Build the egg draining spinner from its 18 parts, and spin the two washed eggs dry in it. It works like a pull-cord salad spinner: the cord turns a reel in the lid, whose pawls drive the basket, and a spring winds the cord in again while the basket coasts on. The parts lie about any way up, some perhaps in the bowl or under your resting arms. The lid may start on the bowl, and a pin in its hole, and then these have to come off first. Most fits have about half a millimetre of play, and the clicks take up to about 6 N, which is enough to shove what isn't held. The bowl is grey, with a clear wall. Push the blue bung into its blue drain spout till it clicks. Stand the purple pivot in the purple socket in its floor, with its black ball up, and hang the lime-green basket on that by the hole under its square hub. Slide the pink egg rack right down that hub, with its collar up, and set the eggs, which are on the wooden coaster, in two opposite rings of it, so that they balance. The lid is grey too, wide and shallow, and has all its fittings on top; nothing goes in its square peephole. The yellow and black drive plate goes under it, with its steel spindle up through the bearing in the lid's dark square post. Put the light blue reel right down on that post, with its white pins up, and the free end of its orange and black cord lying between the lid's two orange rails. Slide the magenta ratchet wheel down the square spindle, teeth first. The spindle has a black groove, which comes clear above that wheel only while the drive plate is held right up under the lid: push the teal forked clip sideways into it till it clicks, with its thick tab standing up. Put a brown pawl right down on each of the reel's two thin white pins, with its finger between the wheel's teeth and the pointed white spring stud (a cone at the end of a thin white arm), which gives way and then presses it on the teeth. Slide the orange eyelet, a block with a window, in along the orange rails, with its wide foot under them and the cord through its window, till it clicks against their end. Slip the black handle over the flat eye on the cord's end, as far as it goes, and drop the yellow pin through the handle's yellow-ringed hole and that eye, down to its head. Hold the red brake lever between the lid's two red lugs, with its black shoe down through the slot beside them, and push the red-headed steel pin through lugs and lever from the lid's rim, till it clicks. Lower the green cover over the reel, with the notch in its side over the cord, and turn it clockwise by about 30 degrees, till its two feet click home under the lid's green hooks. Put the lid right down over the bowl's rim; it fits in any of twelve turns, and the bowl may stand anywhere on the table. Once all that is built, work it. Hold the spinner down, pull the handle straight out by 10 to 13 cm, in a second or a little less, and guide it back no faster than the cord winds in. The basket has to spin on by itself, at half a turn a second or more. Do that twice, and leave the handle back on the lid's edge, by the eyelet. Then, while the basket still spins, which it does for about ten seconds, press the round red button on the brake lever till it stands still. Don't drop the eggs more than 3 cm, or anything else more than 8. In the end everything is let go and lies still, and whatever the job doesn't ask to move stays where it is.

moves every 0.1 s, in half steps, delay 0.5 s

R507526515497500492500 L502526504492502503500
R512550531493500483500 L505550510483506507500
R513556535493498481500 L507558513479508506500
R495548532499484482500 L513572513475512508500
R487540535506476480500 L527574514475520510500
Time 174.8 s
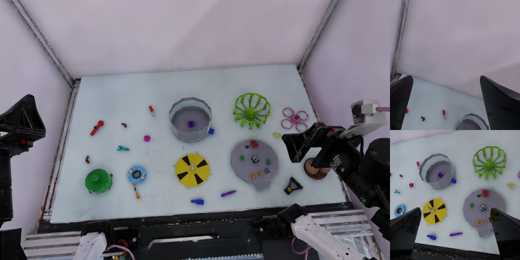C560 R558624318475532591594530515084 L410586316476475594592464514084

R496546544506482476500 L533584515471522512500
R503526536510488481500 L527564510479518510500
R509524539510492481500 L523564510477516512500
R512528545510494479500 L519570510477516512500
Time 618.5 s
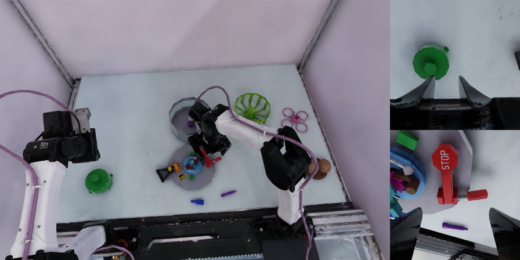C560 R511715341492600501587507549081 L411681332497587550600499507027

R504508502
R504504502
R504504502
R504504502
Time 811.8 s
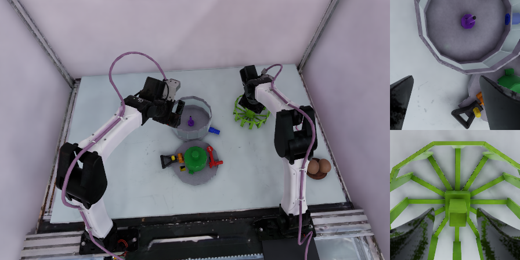C560 R557721402530587539581499441049 L468697376534579552587494452082

R500494500 L452480468527540486500
R500494500 L457484466525540486500
R500496500 L465488467523538488500
R500494500 L476492472519536489500
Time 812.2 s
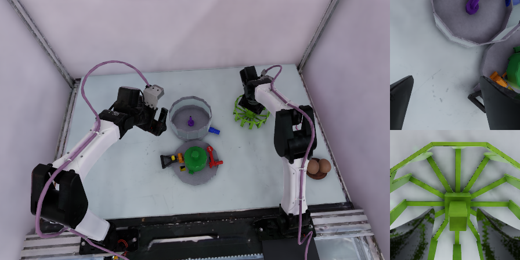C560 R557721402529587540581500441049 L457693370543571556582495443082

R500496500 L486496475515532491500
R500496500 L492502475509530491500
R500496500 L496510474505526492500
R500496500 L498514476503522492500
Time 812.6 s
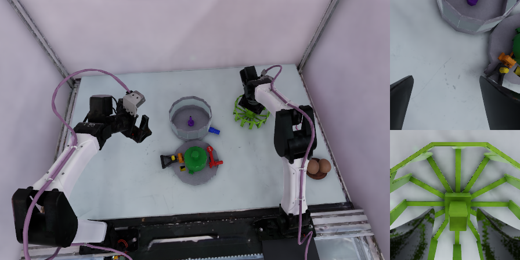C560 R557721402529587540581500441049 L446689365553562558575497434082

R500496500 L500516478501520492500
R500496500 L502514480501518492500
R500496500 L501512482501516492500
R500496500 L501512482499516492500
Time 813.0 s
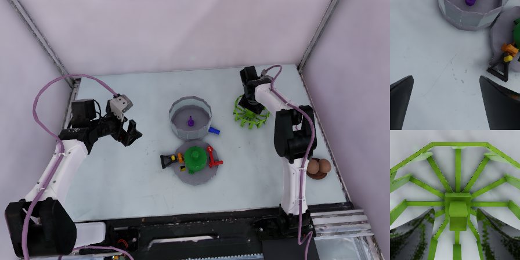C560 R557721402529587540581500441049 L440685362560554558569501427082

R500496500 L503514482498514494500
R500496500 L507516487496514494500
R500496500 L513516491496512494500
R500496500 L513514493496510494500
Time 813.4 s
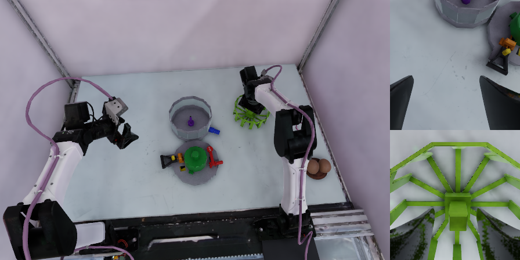C560 R557721402529587540581500441049 L437685360564552557565503424082

R500496500 L512514495496510494500
R500496500 L512514495496508494500
R500496502 L510516495494508496500
R500496502 L506516496494504496500
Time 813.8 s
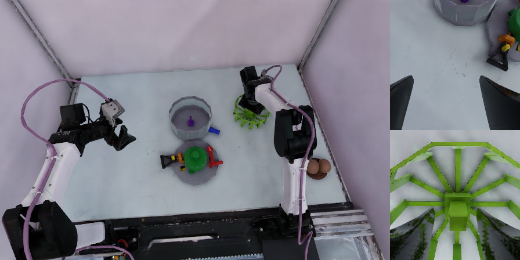C560 R557721402529587540581500441049 L436684358566551556563503423082

R500496502 L504516498494502498500
R500496502 L502512500
R500496502 L500506500
R500496502
